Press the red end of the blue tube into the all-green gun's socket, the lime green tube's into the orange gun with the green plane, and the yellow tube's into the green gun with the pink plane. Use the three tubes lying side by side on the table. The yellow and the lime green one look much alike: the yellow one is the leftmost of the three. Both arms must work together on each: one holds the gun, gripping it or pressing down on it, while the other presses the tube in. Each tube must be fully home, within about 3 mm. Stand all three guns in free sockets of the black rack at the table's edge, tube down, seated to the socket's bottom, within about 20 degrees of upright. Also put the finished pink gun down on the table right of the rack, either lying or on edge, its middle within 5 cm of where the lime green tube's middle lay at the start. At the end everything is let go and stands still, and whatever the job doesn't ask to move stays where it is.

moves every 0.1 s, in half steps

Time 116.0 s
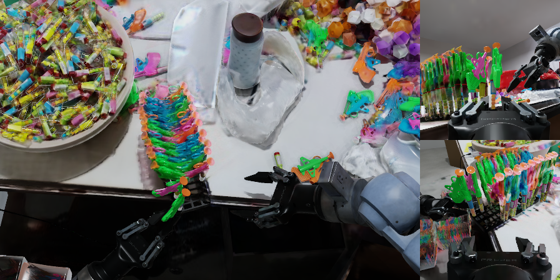C562 R512763358423557527536504593071e625706265 L486765352574468559565514426022e423761222

R512496497496506496500 L481494487
R508496497498504498500 L479494486e505500488
R510494499498506498500 L477498484e509502485
R512496499498506498500 L477498486
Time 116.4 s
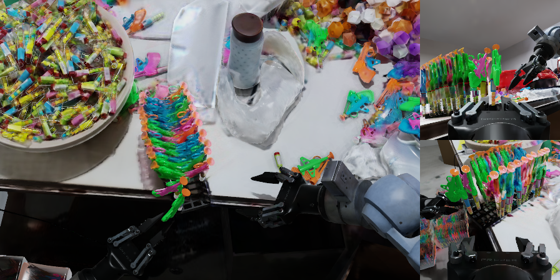C562 R515762358425560530541506591071e626704264 L481767349574468559565514426022e423761219

R508496497498504498500 L479498484
R510498499496504498500e506480502 L479498484
R508498499498504498500e506476502 L481496487
R514498501498506496500 L485496485498498502500e508500477
